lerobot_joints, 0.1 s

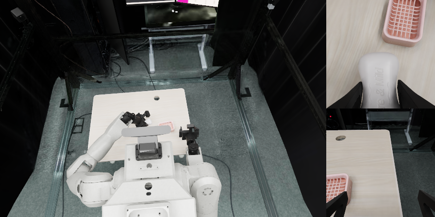R joints 31 -4 -4 125 -5 -26 1, 444 -249 131, 93 1 -37, 0 -100 -1, 89. L joints 20 36 -40 -103 0 48 51, 521 51 97, 18 -54 -82, -95 -31 0, 44. Camera -147 -49 1407, 51 -3 -86, -8 -100 -1
{"right_j1.pos": 31.3, "right_j2.pos": -3.6, "right_j3.pos": -3.7, "right_j4.pos": 125.3, "right_j5.pos": -5.2, "right_j6.pos": -26.1, "right_j7.pos": 1.2, "right_grip.pos": 99, "left_j1.pos": 20.1, "left_j2.pos": 36.3, "left_j3.pos": -40.4, "left_j4.pos": -103.3, "left_j5.pos": -0.3, "left_j6.pos": 48.1, "left_j7.pos": 51.3, "left_grip.pos": 49}

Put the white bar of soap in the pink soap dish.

{"right_j1.pos": 31.3, "right_j2.pos": -3.6, "right_j3.pos": -3.7, "right_j4.pos": 125.3, "right_j5.pos": -5.2, "right_j6.pos": -26.1, "right_j7.pos": 1.2, "right_grip.pos": 99, "left_j1.pos": 22.3, "left_j2.pos": 33.7, "left_j3.pos": -42.9, "left_j4.pos": -102.5, "left_j5.pos": -1.3, "left_j6.pos": 48.7, "left_j7.pos": 51.9, "left_grip.pos": 0}
